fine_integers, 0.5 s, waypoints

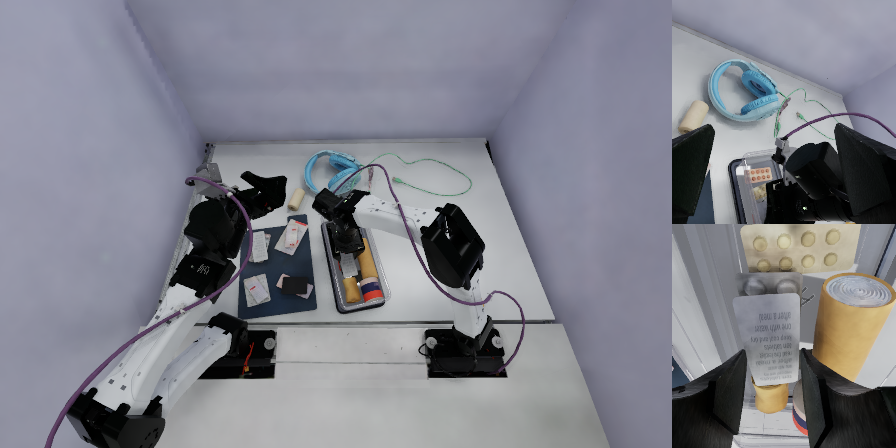R 245 6 47, 11 4 -99, 21 -98 -2, 43. L 304 200 320, 98 -17 -1, -13 -77 62, 96. Camera -114 37 846, 51 0 -86, 0 -100 0
24530,649,4673,-30863,-3323,-1826,4300,30394,19986,32038,18352,4672,17150,9600

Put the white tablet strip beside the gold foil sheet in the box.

24562,557,4843,-30792,-3262,-1862,5800,30393,19971,32067,18342,4663,17152,9600
